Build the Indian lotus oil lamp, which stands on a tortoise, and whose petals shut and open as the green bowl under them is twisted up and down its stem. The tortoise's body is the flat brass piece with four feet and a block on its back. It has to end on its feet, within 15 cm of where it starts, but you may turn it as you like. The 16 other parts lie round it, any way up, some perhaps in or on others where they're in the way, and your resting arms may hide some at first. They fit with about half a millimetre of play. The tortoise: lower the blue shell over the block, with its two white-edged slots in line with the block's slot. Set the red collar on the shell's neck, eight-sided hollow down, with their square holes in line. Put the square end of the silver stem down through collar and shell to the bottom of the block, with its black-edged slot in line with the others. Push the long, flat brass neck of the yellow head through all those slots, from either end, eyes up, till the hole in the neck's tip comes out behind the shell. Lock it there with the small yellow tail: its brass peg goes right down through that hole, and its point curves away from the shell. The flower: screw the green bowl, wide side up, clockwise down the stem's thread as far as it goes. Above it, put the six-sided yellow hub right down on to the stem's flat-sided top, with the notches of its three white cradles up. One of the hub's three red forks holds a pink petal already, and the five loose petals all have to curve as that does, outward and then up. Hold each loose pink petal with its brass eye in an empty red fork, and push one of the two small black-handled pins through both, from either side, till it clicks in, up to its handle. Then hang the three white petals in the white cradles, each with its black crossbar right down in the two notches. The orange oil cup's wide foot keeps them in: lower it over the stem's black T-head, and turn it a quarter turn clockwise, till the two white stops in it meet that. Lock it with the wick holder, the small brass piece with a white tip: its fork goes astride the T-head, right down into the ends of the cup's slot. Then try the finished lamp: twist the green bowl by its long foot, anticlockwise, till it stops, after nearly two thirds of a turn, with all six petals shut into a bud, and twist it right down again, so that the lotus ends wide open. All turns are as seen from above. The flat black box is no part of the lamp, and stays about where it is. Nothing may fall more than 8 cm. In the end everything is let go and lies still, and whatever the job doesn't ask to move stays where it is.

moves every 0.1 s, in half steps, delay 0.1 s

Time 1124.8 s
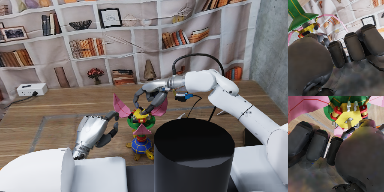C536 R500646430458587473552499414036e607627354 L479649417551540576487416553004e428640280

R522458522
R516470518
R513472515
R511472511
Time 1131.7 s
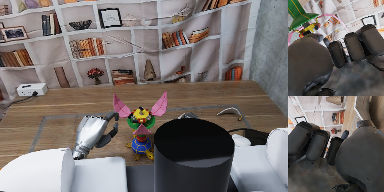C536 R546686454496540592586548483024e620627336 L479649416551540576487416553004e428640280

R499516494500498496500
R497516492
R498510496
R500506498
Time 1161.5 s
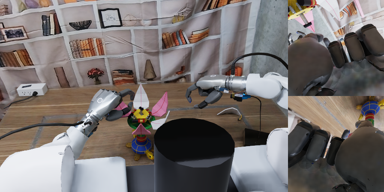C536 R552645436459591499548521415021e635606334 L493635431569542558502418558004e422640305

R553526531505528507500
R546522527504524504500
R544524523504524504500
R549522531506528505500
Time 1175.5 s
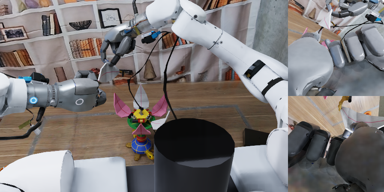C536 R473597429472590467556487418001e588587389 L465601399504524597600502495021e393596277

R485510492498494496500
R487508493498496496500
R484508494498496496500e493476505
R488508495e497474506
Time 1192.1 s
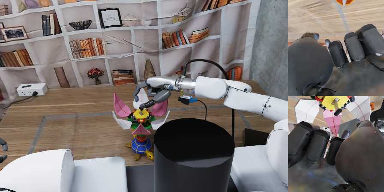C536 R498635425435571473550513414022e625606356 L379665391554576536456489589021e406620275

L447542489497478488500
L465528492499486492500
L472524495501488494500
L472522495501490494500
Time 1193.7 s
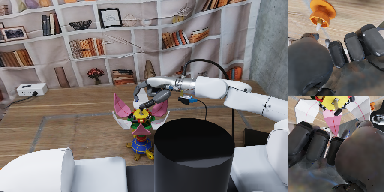C536 R498635425435571473550513414022e625606356 L362680387555570547436499577021e407625282

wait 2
L513516513
L526532525
L532536525
L526528521
L518518516
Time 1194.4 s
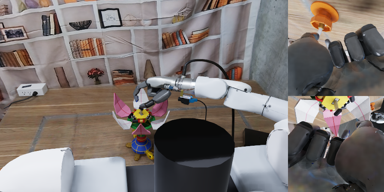C536 R498635425435571473550513414022e625606356 L366685391554570547436499577021e409627284

L513516511
L511514511
L511514511
L511516509
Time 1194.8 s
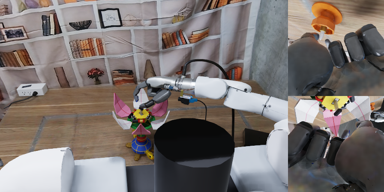C536 R498635425435571473550513414022e625606356 L369688393554569547436498577021e410628285

L511516507
L508512505500500500477
L502506500500500500477
L498496498500500500495
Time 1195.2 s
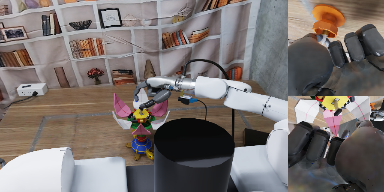C536 R498635425435571473550513414022e625606356 L370690395554569547436498577008e410629286

L496490498
L496478498
L494470499
L500464500
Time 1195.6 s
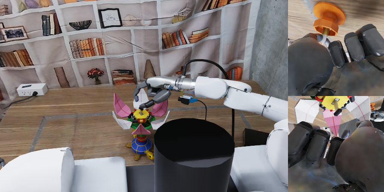C536 R498635425435571473550513414022e625606356 L370688395555569547436499577007e410629284

L504466498
L504480498
L500494496
hold
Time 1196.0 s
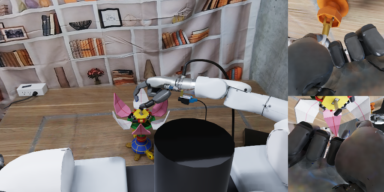C536 R498635425435571473550513414022e625606356 L371683395555569547436498577007e411628281

hold
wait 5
L502480502
L502458502
L512438505500498500496
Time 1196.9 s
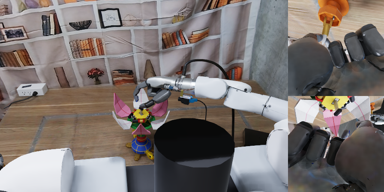C536 R498635425435571473550513414022e625606356 L371680395555569547436499577007e411627278

L521432506498494498496
L541418512496490498496
L553408517494488497496
L570406525496484498496
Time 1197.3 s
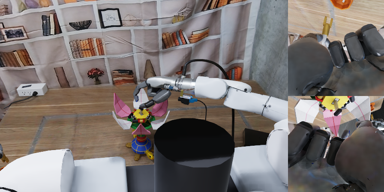C536 R498635425435571473550513414022e625606356 L375666397553569549431502572007e414626269

L577412530496480498496
L579440530498482500496
L577460530500486502496
L577476530498486500496
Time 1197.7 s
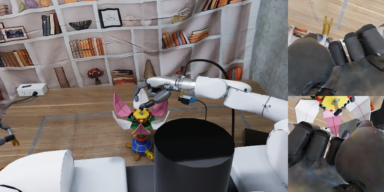C536 R498635425435571473550513414022e625606356 L388651403546570555421505561007e419626262

L558482522498492500496
L560494524502492502496
L561510528502484504496
L583516532500486502496
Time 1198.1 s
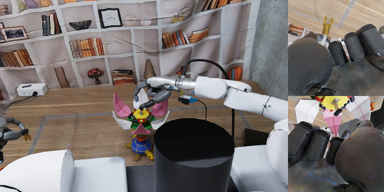C536 R498635425435571473550513414022e625606356 L397649407539571559415504552007e422629263

L564508525500494500496
L556520524502494500496e520526524
L550534525502488504496e529532529
L570548527502490500496
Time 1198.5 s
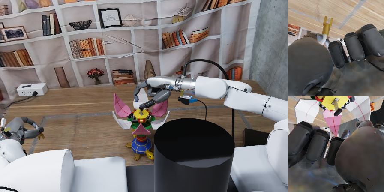C536 R498635425435571473550513414022e625606356 L407653411532572562410502544007e425633267

L554530520502496500496
L545538517500494500496
L536548518502490504496
L552564521500492502496
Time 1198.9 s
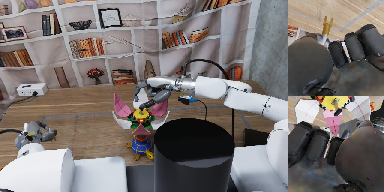C536 R498635425435571473550513414022e625606356 L416660415526571565407499538007e430639272

L539544516
L535544514500496500496
L529552515504492504496
L537568514500494502496
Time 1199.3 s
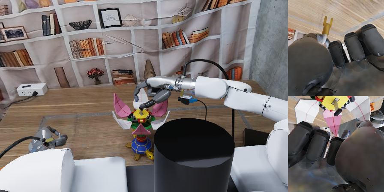C536 R498635425435571473550513414022e625606356 L422670418521571567405498532007e437643276

L529546511
L519534510500498500496
L513530509502496502496
L515536508
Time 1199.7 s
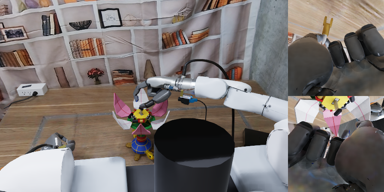C536 R498635425435571473550513414022e625606356 L426680419519571567404497529007e443645278

L513528507
L508520505
L504518502
L502516500
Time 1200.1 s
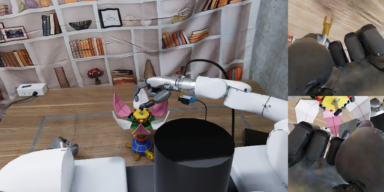C536 R498635425435571473550513414022e625606356 L428685420518572567404497529007e446646279

L500516500
L498514500
L496516500
L498512500502498502496
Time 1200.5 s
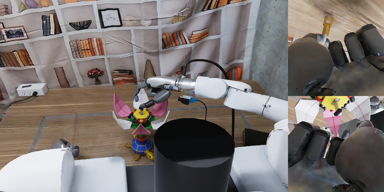C536 R498635425435571473550513414022e625606356 L428688420518571567404497529007e446646279

L498506500
hold
hold
hold
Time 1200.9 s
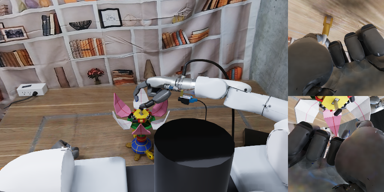C536 R498635425435571473550513414022e625606356 L428689420517571568404496528007e447647279

L506502501
L508504501
L506508503498500502496
L504508502
L498506502
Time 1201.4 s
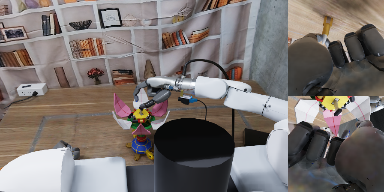C536 R498635425435571473550513414022e625606356 L428690420517572568404496528007e448647279

L494506501
L494506499
L496504498
L500500500
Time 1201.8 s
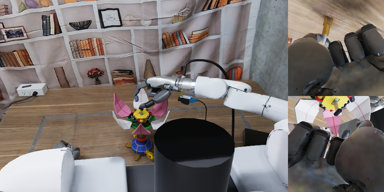C536 R498635425435571473550513414022e625606356 L428690421517571568404496528007e447647280

hold
hold
hold
hold
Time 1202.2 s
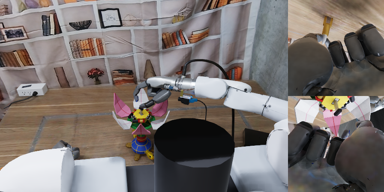C536 R498635425435571473550513414022e625606356 L428690421516572568404496528007e447647280

L502502500500500500514
L502502500500500500505
hold
hold
hold
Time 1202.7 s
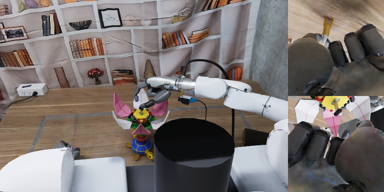C536 R498635425435571473550513414022e625606356 L428691421517572568404496528009e448647280

hold
hold
L498498500502500500507
L500498500500500500507
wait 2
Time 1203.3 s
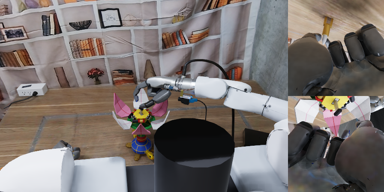C536 R498635425435571473550513414022e625606356 L428691420516572568404496528012e448647280

hold
hold
L500500500502500500516
L500500500500500500516
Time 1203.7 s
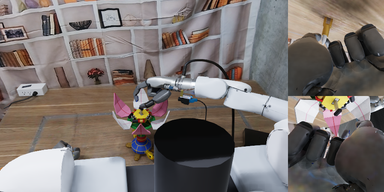C536 R498635425435571473550513414022e625606356 L428690421516572568404496528016e448647280

L498502498500500500508
hold
hold
hold
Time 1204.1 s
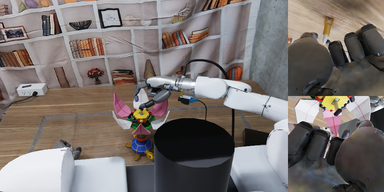C536 R498635425435571473550513414022e625606356 L428690421517571568404495528027e448647279

hold
L493494491
L488486483
L488476477
L491472473
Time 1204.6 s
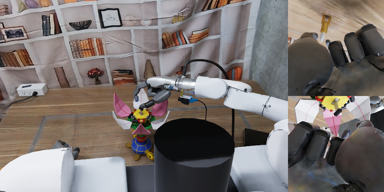C536 R498635425435571473550513414022e625606356 L427689419517571568404496528027e447646277

L496462463
L496454457
L499470472
L499490490
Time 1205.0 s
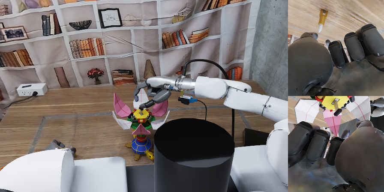C536 R498635425435571473550513414022e625606356 L426681412517571568404496528027e445644271

hold
hold
hold
L471498489494510503540
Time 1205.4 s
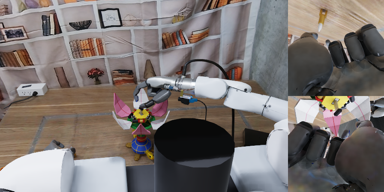C536 R498635425435571473550513414022e625606356 L426681411517571568404496528027e444642270

L444500478487518507540
L424496474487518511522
L426496474487518511507
L424496472487520511500
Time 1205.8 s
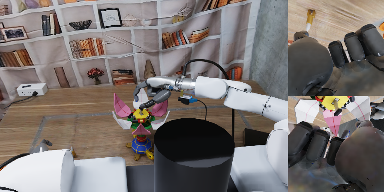C536 R498635425435571473550513414022e625606356 L417681408522577560408495540069e433637266

L424496472487520511500
L421500470487518513500
L420500472487518513500
L422500472485518511500
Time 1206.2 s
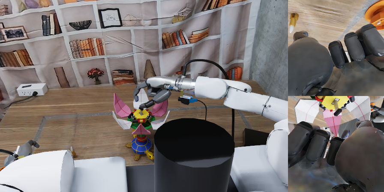C536 R498635425435571473550513414022e625606356 L404681403525584549416494553070e421627262

L420498472485520511500
L418498472487520511500
L420500472487518511500
L422500472485518511500
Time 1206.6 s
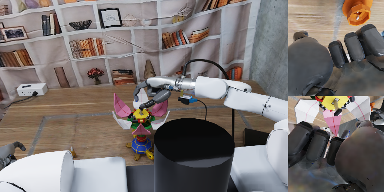C536 R498635425435571473550513414022e625606356 L390681398526589537425494566070e411617261

L424498474485518509500
L426498476487516509500e472474517
L449500485493510507500e487488511
L461498488495508506500
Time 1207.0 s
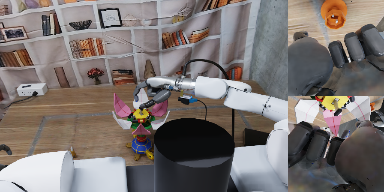C536 R498635425435571473550513414022e625606356 L377681393524594525434497575070e405611264

L467498489494510503500
L463498490494508503500
L469500491496506504500
L477500494496504504500
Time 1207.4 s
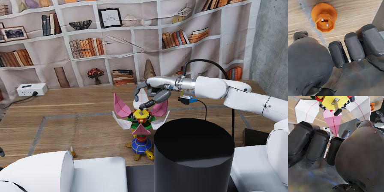C536 R498635425435571473550513414022e625606356 L371681391523595520439498580070e402608266

L481500494496504502500
L484498494498504502500
L484498496498504502500
L484500496498504502500
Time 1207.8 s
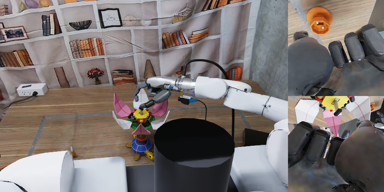C536 R498635425435571473550513414022e625606356 L367681390522596517442499581070e401606268

L484500496498504502500
L490498497
L496498500
hold
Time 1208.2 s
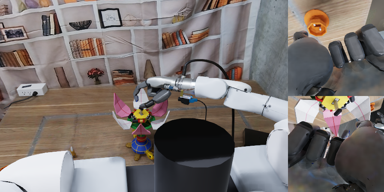C536 R498635425435571473550513414022e625606356 L365681389521597515444500583070e399606269

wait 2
L508526505
L515550510
L518556506
L514546505498500498500
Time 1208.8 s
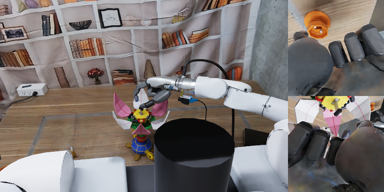C536 R498635425435571473550513414022e625606356 L366686390521596515444499583070e400607271

L508532505
L506524505
L504520504
L504520502
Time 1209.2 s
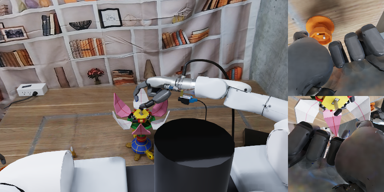C536 R498635425435571473550513414022e625606356 L368692391522596515444500583070e400609273

L502516502
L502514504
L500508504500500500460
L500504502500500500460
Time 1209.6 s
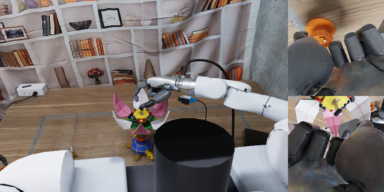C536 R498635425435571473550513414022e625606356 L368695392522596515444500583061e400610274

L500496500500500500460
L500490500500500500460
L500480500500500500460
L500470502
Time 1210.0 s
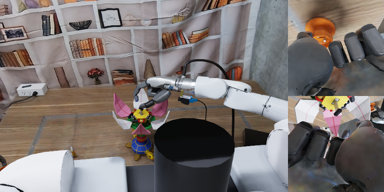C536 R498635425435571473550513414022e625606356 L368694392522596514444501583051e400610274

L500466502
L500464500
L500476500
L500490500
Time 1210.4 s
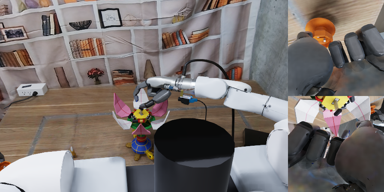C536 R498635425435571473550513414022e625607355 L368688392522596514444500583051e399608272

hold
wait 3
Re491528489
Re480554478
R502496504e475564473
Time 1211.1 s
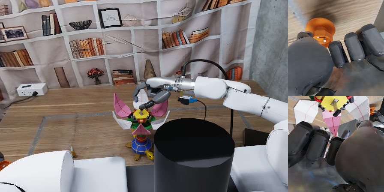C536 R498635425436571472551513415022e624609355 L368687392522596515444500583051e400608272

R505496509e476552477
R506500505
R506506501
R504506500
